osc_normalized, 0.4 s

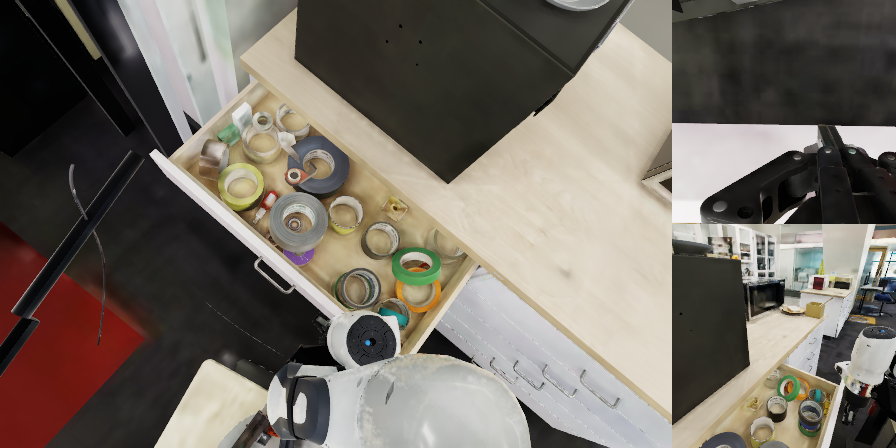R 292 112 -76, 0 0 -100, 21 98 0, 0. Camera 252 233 811, 29 -1 -96, 45 -88 15

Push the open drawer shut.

[0.234, -0.048, 0.000, -0.029, -0.113, 0.005, 1.00]
